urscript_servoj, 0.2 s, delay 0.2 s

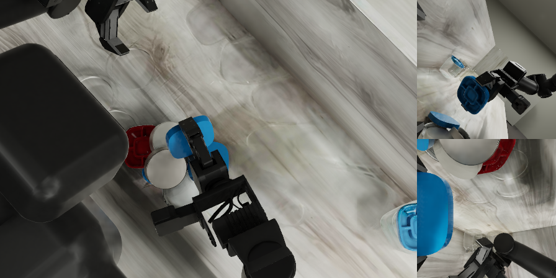R joints 9 -51 37 -119 60 -25 13, 241 -20 158, 24 87 -43, 20 38 90, 89. L joints -6 30 -24 -56 32 -81 -84, 299 165 195, -1 -100 0, -71 1 -71, 107. Camera 145 -180 1201, 11 12 -99, 74 -68 0
servoj([0.1512, -0.8902, 0.6513, -2.0748, 1.0428, -0.4437, 0.2295]) # right
rq_move(43) # right
servoj([-0.1098, 0.5283, -0.4208, -0.9848, 0.5653, -1.4181, -1.4666]) # left
rq_move(0) # left

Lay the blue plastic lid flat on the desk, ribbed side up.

servoj([-0.0112, -0.8300, 0.6720, -1.9273, 1.2505, -0.6089, -0.0713]) # right
rq_move(75) # right
servoj([-0.0875, 0.5150, -0.3880, -1.0373, 0.4902, -1.3463, -1.4187]) # left
